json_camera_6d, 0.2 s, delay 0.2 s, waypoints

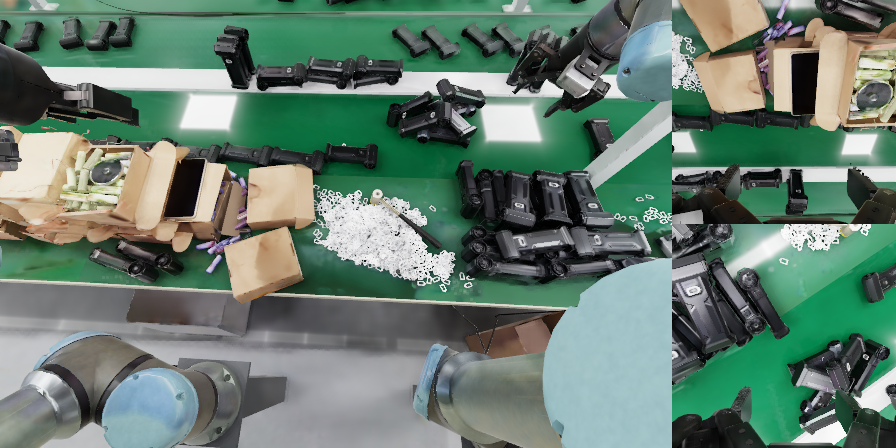R 391 -246 620, -5 16 99, -80 -59 5, 71. L -328 -152 445, 6 -9 99, -100 -5 5, 87. Camera 766, -3 -43 -90
{"right": {"position": [0.391, -0.246, 0.620], "rotation": [-0.591, 0.791, -0.158, -0.805, -0.591, 0.051], "gripper": 0.071}, "left": {"position": [-0.328, -0.152, 0.445], "rotation": [-0.044, 0.995, 0.092, -0.997, -0.049, 0.052], "gripper": 0.087}}

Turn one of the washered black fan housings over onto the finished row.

{"right": {"position": [0.387, -0.322, 0.739], "rotation": [-0.827, 0.521, -0.210, -0.559, -0.803, 0.207], "gripper": 0.072}, "left": {"position": [-0.328, -0.152, 0.445], "rotation": [-0.044, 0.995, 0.092, -0.997, -0.049, 0.052], "gripper": 0.087}}
